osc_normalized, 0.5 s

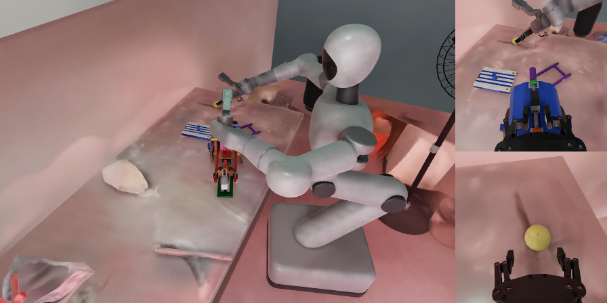R 559 -569 67, 61 -45 -66, -52 -85 10, 69. L 469 -80 255, 6 -86 -51, -100 -7 0, 24. Camera 349 975 1016, 8 -74 -66, -99 -11 0

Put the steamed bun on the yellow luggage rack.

[0.025, -0.074, -0.033, 0.089, 0.019, -0.073, -0.96, 0.000, 0.000, 0.000, 0.000, 0.000, 0.000, 0.33]
